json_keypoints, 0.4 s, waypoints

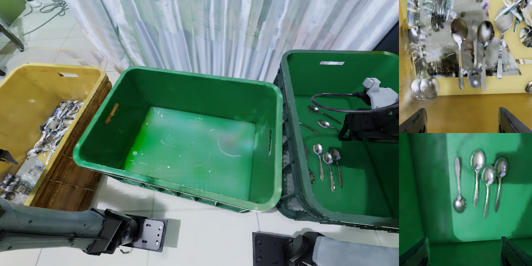R 288 -356 257, 14 -6 -99, -1 -100 6, 60. L 101 573 235, 4 15 -99, 100 -2 4, 57. Camera 56 -3 653, 46 11 -88, 12 -99 -6
{"right": {"points": [271.6, -349.4, 376.0, 288.5, -316.6, 255.0, 287.6, -396.2, 259.6]}, "left": {"points": [96.1, 555.5, 353.8, 139.7, 572.3, 236.8, 63.0, 574.1, 233.6]}}

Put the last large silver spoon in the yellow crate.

{"right": {"points": [271.5, -349.3, 376.0, 288.5, -316.3, 255.0, 287.5, -396.2, 259.6]}, "left": {"points": [95.8, 550.0, 376.9, 141.3, 566.4, 260.0, 61.2, 568.9, 256.7]}}
